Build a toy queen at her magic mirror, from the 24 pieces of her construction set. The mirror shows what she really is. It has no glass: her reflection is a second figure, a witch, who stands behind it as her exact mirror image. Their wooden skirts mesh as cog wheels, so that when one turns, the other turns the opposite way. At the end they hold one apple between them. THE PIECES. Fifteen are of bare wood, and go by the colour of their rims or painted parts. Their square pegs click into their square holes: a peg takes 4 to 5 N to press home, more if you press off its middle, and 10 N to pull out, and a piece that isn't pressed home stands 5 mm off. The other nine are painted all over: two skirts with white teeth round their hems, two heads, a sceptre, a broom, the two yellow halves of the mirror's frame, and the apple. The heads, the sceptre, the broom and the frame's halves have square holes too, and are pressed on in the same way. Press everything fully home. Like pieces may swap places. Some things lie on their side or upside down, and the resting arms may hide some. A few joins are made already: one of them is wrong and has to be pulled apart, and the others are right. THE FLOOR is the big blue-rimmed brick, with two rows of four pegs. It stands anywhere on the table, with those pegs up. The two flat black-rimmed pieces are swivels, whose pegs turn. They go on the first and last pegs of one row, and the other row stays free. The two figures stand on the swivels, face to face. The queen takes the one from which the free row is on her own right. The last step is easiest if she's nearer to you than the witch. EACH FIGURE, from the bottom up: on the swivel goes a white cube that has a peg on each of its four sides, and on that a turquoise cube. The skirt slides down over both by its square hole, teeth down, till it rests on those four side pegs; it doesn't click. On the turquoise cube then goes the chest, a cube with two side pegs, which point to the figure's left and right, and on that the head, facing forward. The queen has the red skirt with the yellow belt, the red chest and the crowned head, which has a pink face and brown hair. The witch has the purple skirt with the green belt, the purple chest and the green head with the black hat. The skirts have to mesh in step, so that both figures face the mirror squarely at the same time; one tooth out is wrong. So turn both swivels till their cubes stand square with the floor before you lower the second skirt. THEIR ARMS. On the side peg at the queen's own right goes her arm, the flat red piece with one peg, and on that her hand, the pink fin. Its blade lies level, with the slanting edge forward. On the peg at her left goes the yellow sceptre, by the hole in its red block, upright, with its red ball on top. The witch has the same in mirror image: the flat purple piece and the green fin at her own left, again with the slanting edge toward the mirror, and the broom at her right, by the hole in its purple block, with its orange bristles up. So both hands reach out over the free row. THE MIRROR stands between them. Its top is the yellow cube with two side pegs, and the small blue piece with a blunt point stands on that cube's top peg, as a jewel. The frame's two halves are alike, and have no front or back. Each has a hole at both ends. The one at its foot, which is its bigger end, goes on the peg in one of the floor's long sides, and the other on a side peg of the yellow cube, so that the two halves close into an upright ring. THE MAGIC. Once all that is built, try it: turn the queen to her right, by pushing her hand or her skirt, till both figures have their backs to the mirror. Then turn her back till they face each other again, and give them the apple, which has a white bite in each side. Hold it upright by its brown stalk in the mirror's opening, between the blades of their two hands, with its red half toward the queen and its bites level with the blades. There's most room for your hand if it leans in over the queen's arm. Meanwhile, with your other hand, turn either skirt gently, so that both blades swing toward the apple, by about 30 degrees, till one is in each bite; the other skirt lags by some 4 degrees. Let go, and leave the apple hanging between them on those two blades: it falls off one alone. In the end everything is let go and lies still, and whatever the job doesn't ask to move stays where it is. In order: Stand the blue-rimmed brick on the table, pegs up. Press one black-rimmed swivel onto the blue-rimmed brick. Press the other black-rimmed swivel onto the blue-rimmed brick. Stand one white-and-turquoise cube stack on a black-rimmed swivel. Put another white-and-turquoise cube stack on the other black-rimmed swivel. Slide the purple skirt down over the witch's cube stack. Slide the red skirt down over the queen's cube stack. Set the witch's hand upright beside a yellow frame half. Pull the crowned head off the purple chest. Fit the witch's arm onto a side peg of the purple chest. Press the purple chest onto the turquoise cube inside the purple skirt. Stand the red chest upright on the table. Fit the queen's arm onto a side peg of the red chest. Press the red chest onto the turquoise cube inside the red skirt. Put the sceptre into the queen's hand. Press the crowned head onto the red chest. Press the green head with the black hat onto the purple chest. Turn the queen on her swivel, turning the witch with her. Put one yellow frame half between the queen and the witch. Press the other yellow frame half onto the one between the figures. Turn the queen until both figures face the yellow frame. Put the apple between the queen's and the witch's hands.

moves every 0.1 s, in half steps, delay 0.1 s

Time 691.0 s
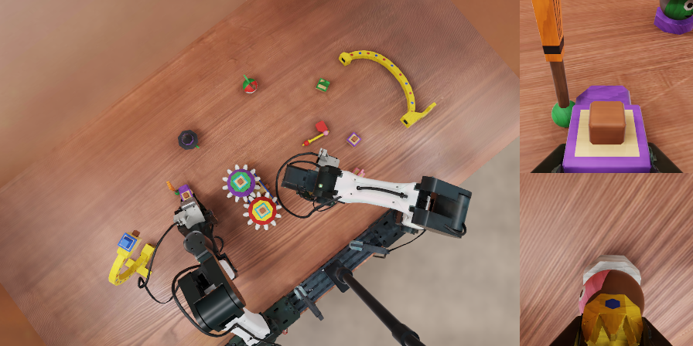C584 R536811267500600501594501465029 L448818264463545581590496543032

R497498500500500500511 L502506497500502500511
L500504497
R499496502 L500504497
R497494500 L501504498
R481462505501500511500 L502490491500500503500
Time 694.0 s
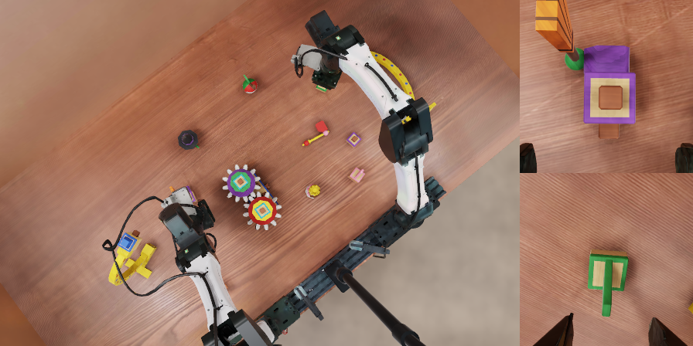C584 R545802347499600503537498593040 L451809256482589542590497544065

R513510490493498499500
R512510491493500499500
R512508491493500499500
R512508491492500501500
R512508491493500502500
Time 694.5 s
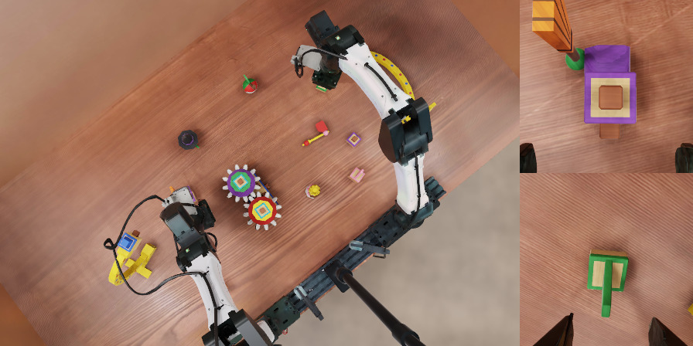C584 R545803346499600503537498593040 L451809256481589541590499544065

R511506493494500501500
R510506490494500501500
R510506490494500501500
R510506490493500502500
R510506490493500502500
R510506490493500502500
R510506490494500501500
R512506491494500501500
R510506490494500501500
R510506490494500501500
R510506490494500501500
R510506490
R509506489
R507504491
R507504491
R507504491
R507504491
R507504491
R507504491
R507504491
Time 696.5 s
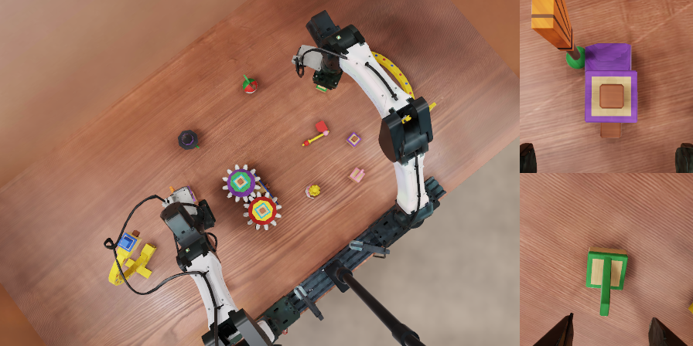C584 R546803346500600502537498593040 L451809256481589541590499544065

R505502494
R505500494
R505500494
R506518495496506502500 L495510516502500501500
R508534496497510500500 L489520530
R509554495496512502500 L482530546505498504500
R510568490494514501500 L475530554509498505500
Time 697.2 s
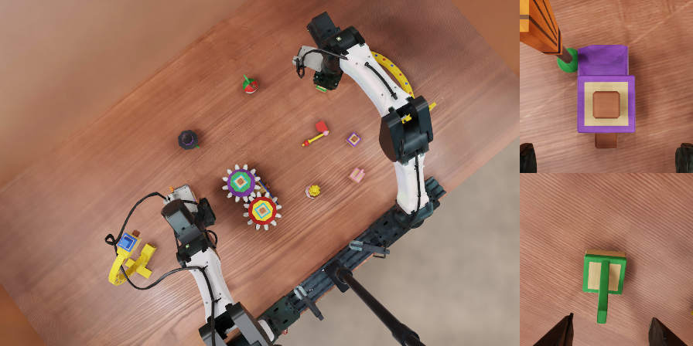C584 R546807347499600503539497592040 L450813259482590541590499543065

R510566487493512499500 L476530544508496503500
R509562485491510498500 L481530531504496501500
R507538488493506499500 L488514519
R505520491494506501500 L490500513
R502510494496504502500 L497500500502496501500
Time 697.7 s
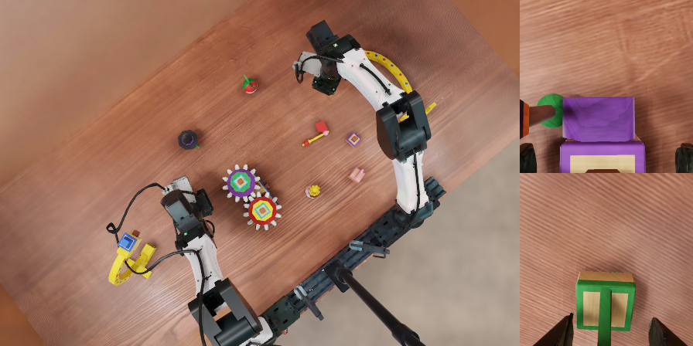C584 R547816346500600502542499591040 L448820264481589541590499543065

R502508494 L503508492500496500500
R502508494 L505508491
R502508494496504502500 L505508491
R502508494496504502500 L504510488
R502508494496504502500 L504510488
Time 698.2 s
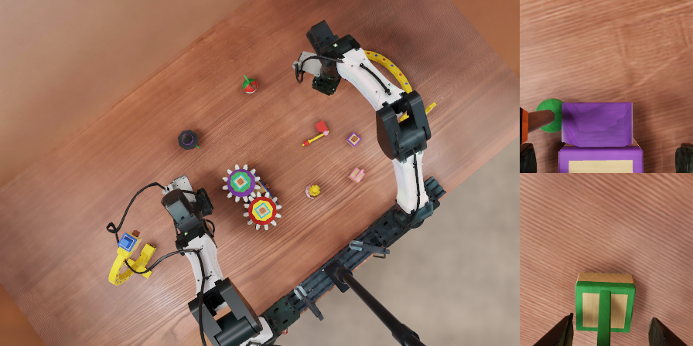C584 R547816346500600502542498591040 L448820265481589542590499543065

R502508494496504502500 L504510488
R502508494496504502500 L504510488
R503508492 L504510488
R502506494 L503508490
R500504497 L502502494
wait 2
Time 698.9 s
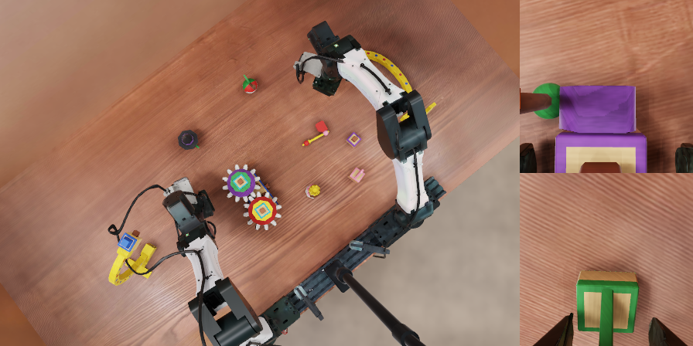C584 R547817346499600501543500590040 L449821263481589541590499544065

hold
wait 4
L499496502
R500498500500500500460 L499496502500500500460
R500498500500500500460 L499496502500500500460
R500498500500500500485 L499496502502500501460
